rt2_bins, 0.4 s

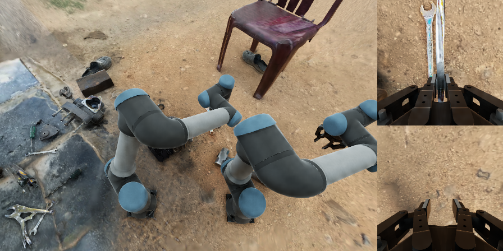R 287 -624 261, -1 0 -100, -78 -63 1, 36. L 514 -141 133, 1 -1 -100, 11 -99 1, 12. Camera -122 32 1072, 50 0 -87, 4 -100 2

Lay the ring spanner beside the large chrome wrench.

0 96 89 128 129 128 118 146 128 117 75 128 128 128 254
